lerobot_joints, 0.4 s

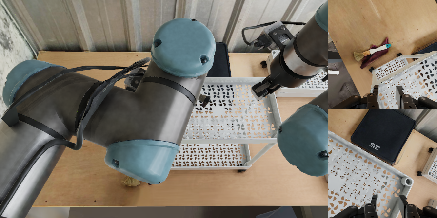R joints -58 -75 -104 -82 83 -176, 444 -220 337, 19 -2 -98, 46 -88 11, 40. L joints -113 -80 -99 -85 93 -263, 365 21 333, 12 1 -99, 86 -50 10, 32. Camera 120 52 878, 46 -3 -89, -3 -100 2
{"right_j1.pos": -58.1, "right_j2.pos": -74.8, "right_j3.pos": -103.7, "right_j4.pos": -82.5, "right_j5.pos": 83.3, "right_j6.pos": -176.3, "right_grip.pos": 46, "left_j1.pos": -113.5, "left_j2.pos": -80.0, "left_j3.pos": -98.9, "left_j4.pos": -84.8, "left_j5.pos": 93.5, "left_j6.pos": -263.3, "left_grip.pos": 37}

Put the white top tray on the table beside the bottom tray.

{"right_j1.pos": -57.1, "right_j2.pos": -80.9, "right_j3.pos": -97.3, "right_j4.pos": -87.7, "right_j5.pos": 83.6, "right_j6.pos": -191.6, "right_grip.pos": 45, "left_j1.pos": -103.9, "left_j2.pos": -75.2, "left_j3.pos": -104.1, "left_j4.pos": -80.8, "left_j5.pos": 85.4, "left_j6.pos": -237.8, "left_grip.pos": 36}
